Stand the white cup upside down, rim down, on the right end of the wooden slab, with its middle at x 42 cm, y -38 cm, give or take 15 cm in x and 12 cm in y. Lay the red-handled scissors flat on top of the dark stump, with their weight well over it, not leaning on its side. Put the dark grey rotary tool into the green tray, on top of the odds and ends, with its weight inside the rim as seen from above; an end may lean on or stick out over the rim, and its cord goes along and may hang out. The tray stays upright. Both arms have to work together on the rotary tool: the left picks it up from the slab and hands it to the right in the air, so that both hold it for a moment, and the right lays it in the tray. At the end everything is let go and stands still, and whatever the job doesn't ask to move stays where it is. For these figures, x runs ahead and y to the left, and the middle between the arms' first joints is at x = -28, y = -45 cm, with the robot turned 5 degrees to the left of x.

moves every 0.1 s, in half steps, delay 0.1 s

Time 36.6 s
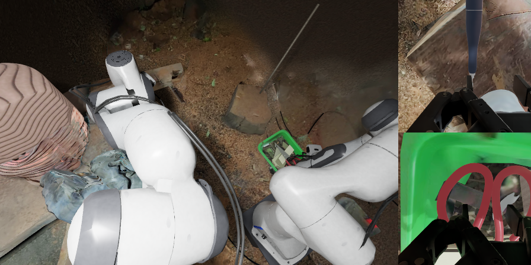C565 R639781335492598517426506433050e639618308 L439687358489599505401489495054e488579251

R499498494 L518492478495504497500
R499500494 L510494487
R499500494 L504498493
R499500494
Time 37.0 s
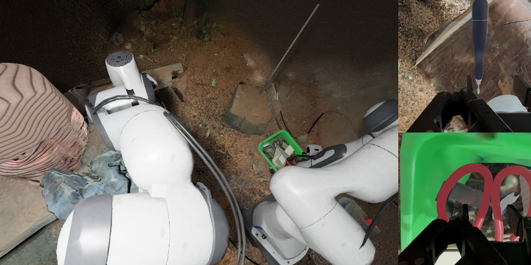C565 R639781335492598518426506433050e639618308 L441686356491600504400491497054e488577250

R499500494
R499500494
R499500494
R499500494
R499500494
R499500494499500502460
R499500494499500502460
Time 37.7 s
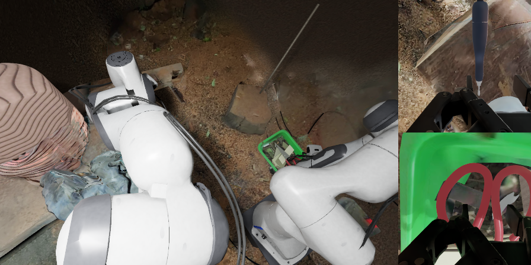C565 R639781335492598518426506433047e640618308 L441686355491600503400491497054e488577250

R499500494497500501460
R501502491497500501463
R501502491497500501463
R501502491497500501463
